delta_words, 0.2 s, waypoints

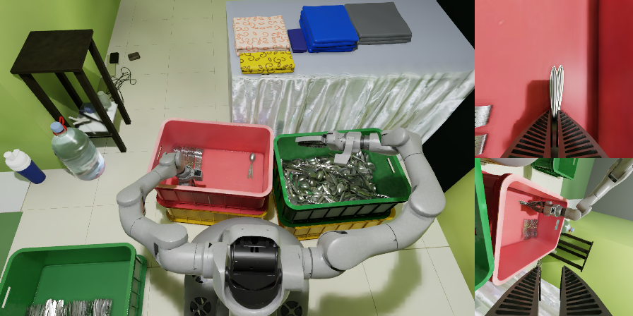R 272 999 721, -88 38 30, -45 -87 -20, 32. L -231 1450 716, 16 99 3, -6 4 -100, 8. Camera 1481, 0 84 54, 100 -1 0

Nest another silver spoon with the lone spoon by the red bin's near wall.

R right 0 tipaway 0 open 1 L right 1 down 1 near 1 tipaway 0 open 15
